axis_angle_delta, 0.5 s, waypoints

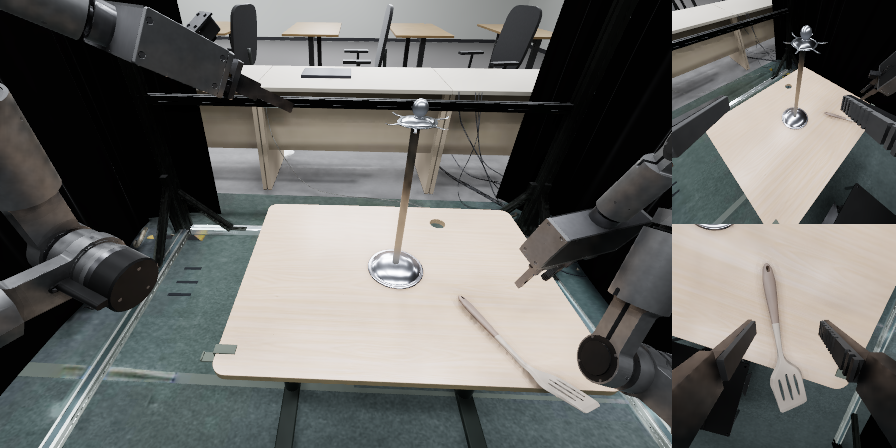R 551 -364 176, 25 7 -97, 29 -96 1, 53. L 580 104 489, 60 -61 -51, -71 -70 0, 92. Base. Head 0 38. Camera 138 1 612, 80 0 -61, 1 -100 1

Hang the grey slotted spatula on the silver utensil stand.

right position: 0.0 0.0 0.0; rotation: 0.39 0.92 -0.10 0.1; gripper: 5.2
left position: 0.0 0.0 0.0; rotation: 0.18 0.86 0.48 0.1
base: 2.2 1.2 0.0
